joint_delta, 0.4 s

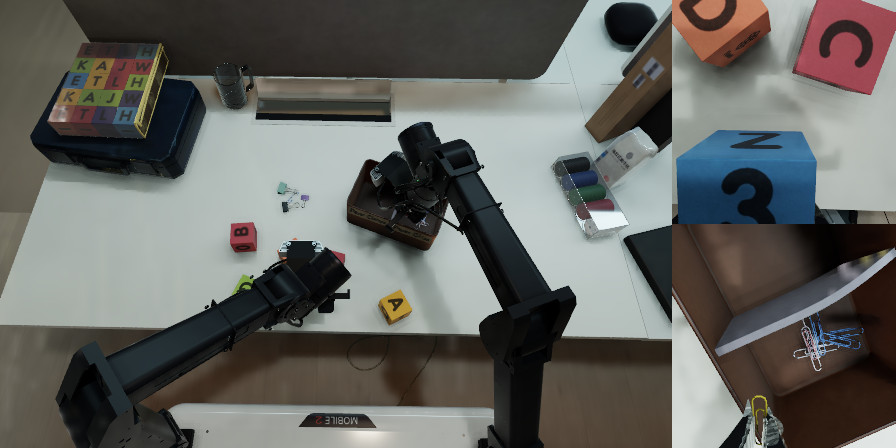R joints 21 125 124 -76 2 -25, 445 -139 140, 19 6 -98, 70 -71 9, 6. L joints -49 97 73 -52 -17 -48, 275 70 99, 33 2 -95, 3 -100 -1, 43. Camera 55 -1 895, 42 2 -91, 3 -100 0

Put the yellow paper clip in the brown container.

R446624660428495334494 L442616620471478431496
